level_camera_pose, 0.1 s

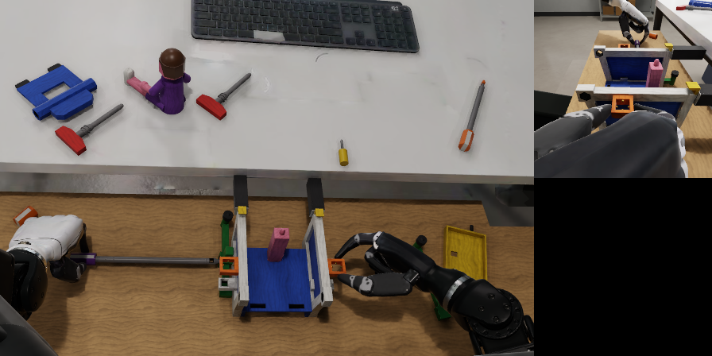R 213 740 382, -94 34 -7, -7 0 100, 23, tips -22 92 167, -23 137 174, -27 102 120, -46 104 116, -64 103 111. L -155 816 407, 31 95 8, -9 -6 99, 16, tips -5 95 163, -4 135 173, 7 99 121, 26 105 118, 44 109 116. Camera 713, 12 81 58, 99 -14 0
R553685345406534493493500600023t500500500i500500500m500500500r500500500l500500500 L461704352531595508491494599016t500500500i500500500m500500500r500500500l500500500

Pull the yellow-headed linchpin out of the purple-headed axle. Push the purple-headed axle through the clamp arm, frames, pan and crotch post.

R553685345406534493493500600000 L458705352530595508491494599000
